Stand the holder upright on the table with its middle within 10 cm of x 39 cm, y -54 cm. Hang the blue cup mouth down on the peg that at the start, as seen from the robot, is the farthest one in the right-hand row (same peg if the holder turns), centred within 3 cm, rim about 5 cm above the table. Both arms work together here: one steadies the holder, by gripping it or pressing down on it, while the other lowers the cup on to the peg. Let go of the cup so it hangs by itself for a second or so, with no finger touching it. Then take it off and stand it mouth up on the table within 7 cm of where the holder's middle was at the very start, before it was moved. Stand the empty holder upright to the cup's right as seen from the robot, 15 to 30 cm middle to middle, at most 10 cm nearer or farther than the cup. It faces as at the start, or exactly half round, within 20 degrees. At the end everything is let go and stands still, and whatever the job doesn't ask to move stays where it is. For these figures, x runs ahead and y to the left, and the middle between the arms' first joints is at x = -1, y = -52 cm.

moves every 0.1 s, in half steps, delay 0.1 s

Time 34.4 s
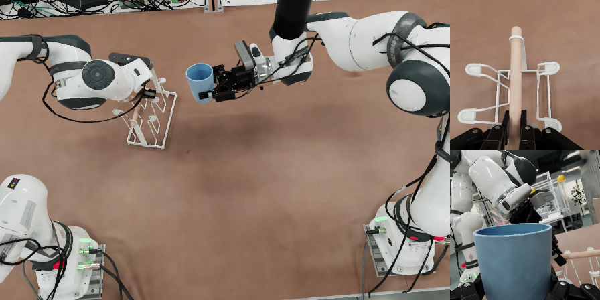C567 R473722391404500472473527592072e600639349 L429746401504590543599502484016e356622308

R461514511541500509490 L503494508
R463514511538500507490
R465514511532500507490 L496502498
R469512513524502504490 L496502498
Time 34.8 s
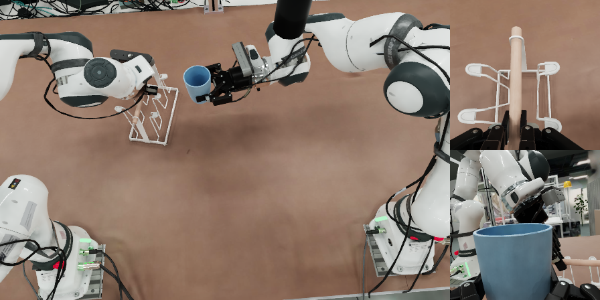C567 R471723390404501472472510595072e599640348 L430744403505589545599502485016e357622308

R473510514518502503490 L496502496
R475510516512502503490 L498502496
R477508516510502503490 L498502496
R477508516508502503490 L498502496
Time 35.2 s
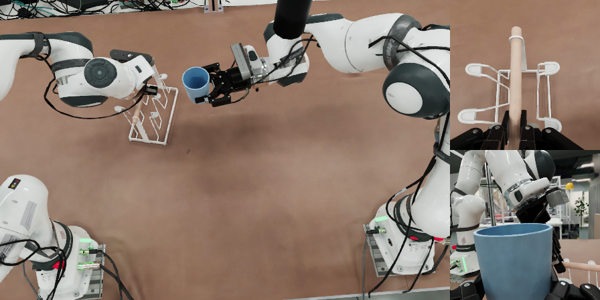C567 R471723390404502471471504596072e599640348 L430744403504589545599503485016e357622308

R477508516508502503490 L498502496
R477508514506502500490 L498502496
R483506511 L498502496
R489504507 L498502496
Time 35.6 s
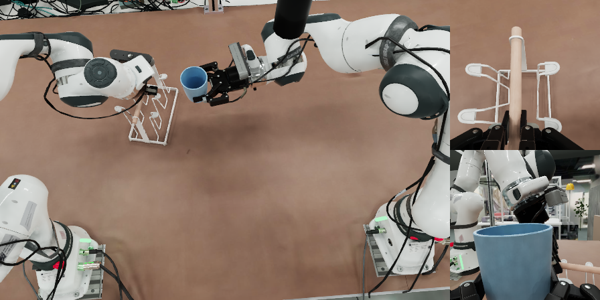C567 R468724391404502471472501596072e597641349 L430744403504589545599503485016e357622308

R496500504
R502498502
R504496502
R504496500
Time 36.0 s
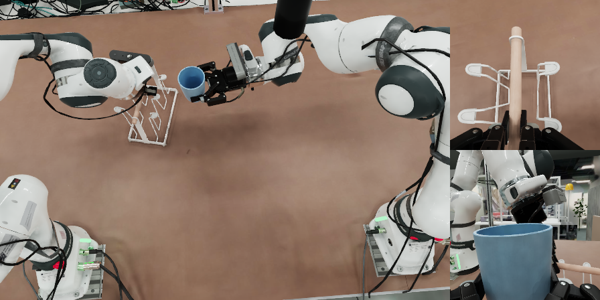C567 R467725392404502472472501596072e596642349 L430745403504590544599503485016e357622308

R504496498
R504496498
R504496498
R504496496
R504496496
R504496496
R504496496
R504496496
R504496496
R504496496
R504498496
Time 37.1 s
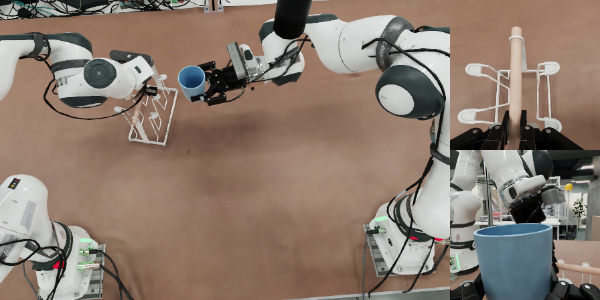C567 R467725392404502472472500596072e596642349 L430745403504590544599503485016e357622308

R504500496
R504500496
hold
hold
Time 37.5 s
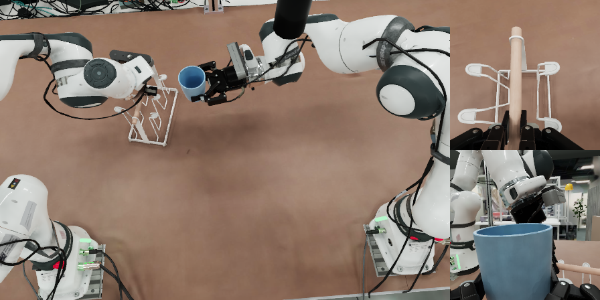C567 R467725392404502472472500596072e597642349 L430745403504590544599503485016e357622308

hold
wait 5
L500504500
L500508500
L500512500
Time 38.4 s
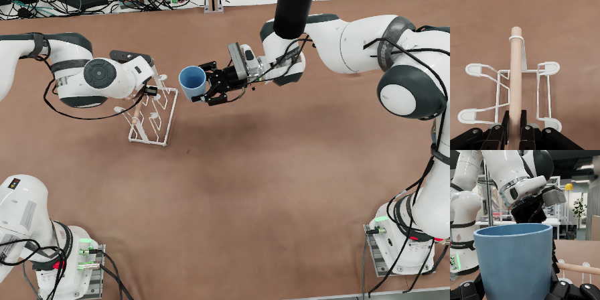C567 R468725392404502472472501596072e597642349 L430745403504590544599502485016e357622308

L500516502
L500516502
L502514504
L502512504
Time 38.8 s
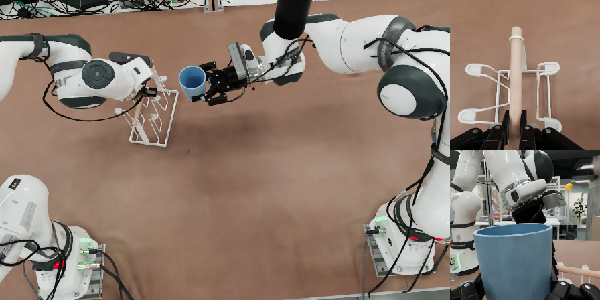C567 R468724392404502472472501596072e597641349 L430746402506590543599501485016e357622308

L500512506
L498512506504500504490
L495512508503500506490
L493512507503498506490
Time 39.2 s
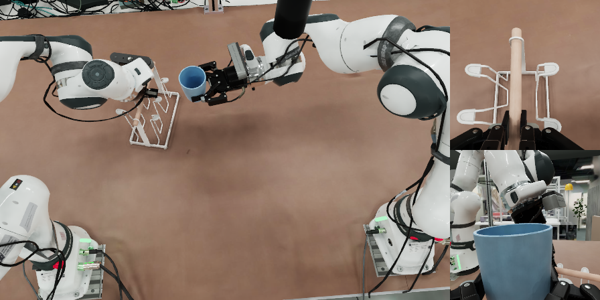C567 R468724392404502472472501596072e597641349 L431747402507590543599499484016e357622309

L500500500500500500490
L500500500
hold
hold
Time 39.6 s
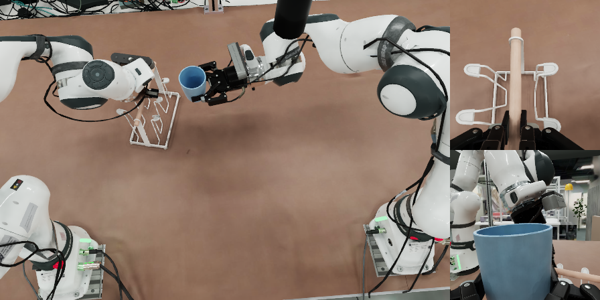C567 R468724392404502472472501596072e597641349 L432747402508590543599499484016e357623309

hold
hold
L498500500500500500532
L498500500500500500532
L498500500500500502532
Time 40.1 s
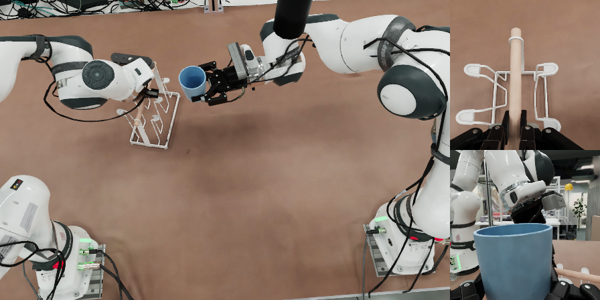C567 R468724392404502472472501596072e597641349 L432747402509590543599498484021e357622309

L496504500500500502521
L494506500500500504508
L494506500
L494506500
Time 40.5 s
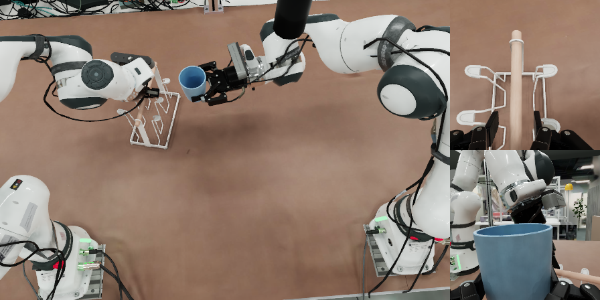C567 R468724392404502472472501596072e597641349 L432747402509590543599498484048e357622309

L494506500
L494506500
L494506500
L496504498
L500504498
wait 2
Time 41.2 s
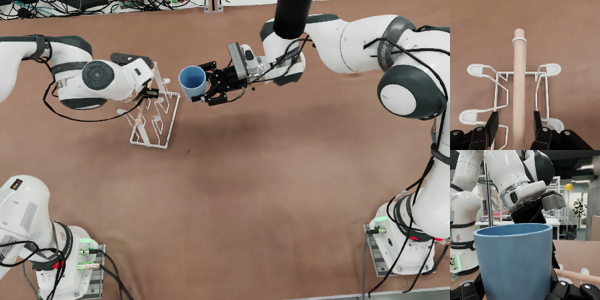C567 R468724392404502472472501596072e597641349 L431747402508590543599499484048e358622309

L500492498
L498486498
L499464494498500498500
L499446490
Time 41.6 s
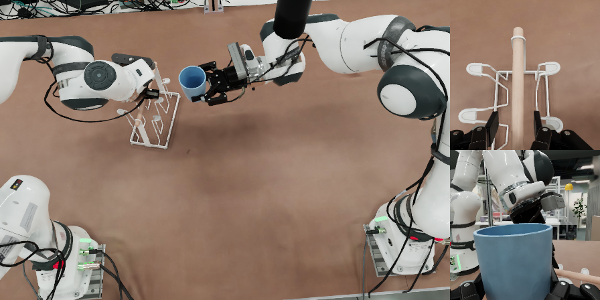C567 R468724392404502472472501596072e597641349 L431747402506590543599501484048e358622308

L503424488492500495500
L509406487487502491500
L515390491483502489500
L518376497481502484500
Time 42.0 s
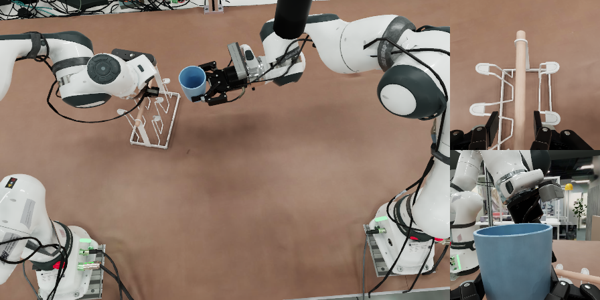C567 R468724392404502472472501596072e597641349 L431741400501592540599505485048e355622306

L520372500481502484500
L522372500481502486500
L524374500481502488500
L530376500481502488500
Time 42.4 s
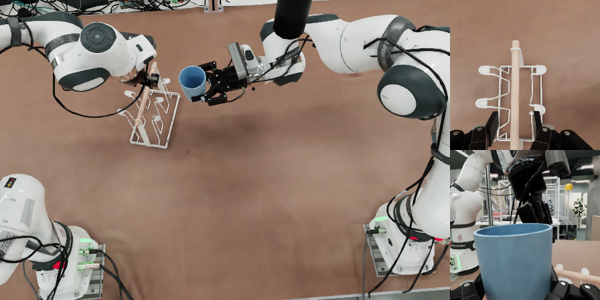C567 R468724392404502472472501596072e597641349 L434726398503595530599502485048e346625306

L538382501481500490500
L542386501481500492500
L548392502483500493500
L552398506482500495500
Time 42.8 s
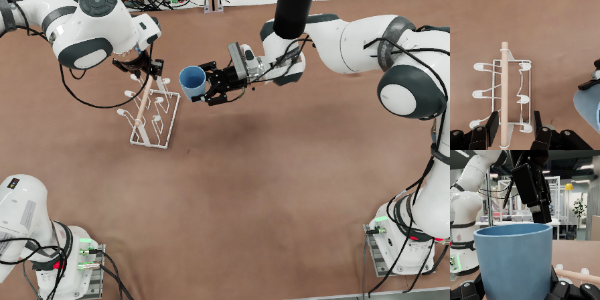C567 R468724392404502472472501596072e597641349 L441713396505598520599498484048e346626309

L557416509482500495500
L557432515482498499500
L536452521490496501500
L530466525492496503500
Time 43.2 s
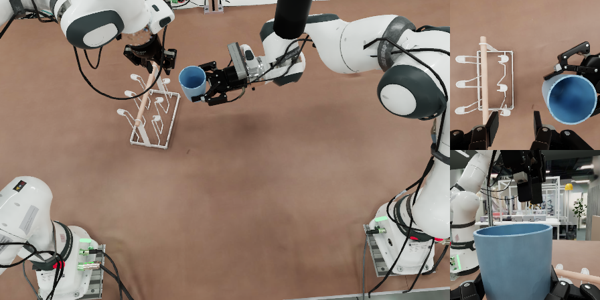C567 R468724392404502472472501596072e597641349 L453703393509599509598493483048e352626314

L524476524494496503500
L522484524494496503500
L508486525496496504500
L500490524
